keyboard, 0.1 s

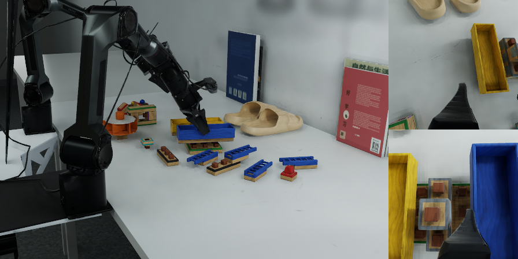R 29 374 1194, 50 86 9, 19 -1 -98, 52. L -80 298 1365, 64 76 -4, 9 -13 -99, 60. Camera 451, 0 30 95, 100 -1 0

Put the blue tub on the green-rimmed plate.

R> f1 w1 x41 L> x1
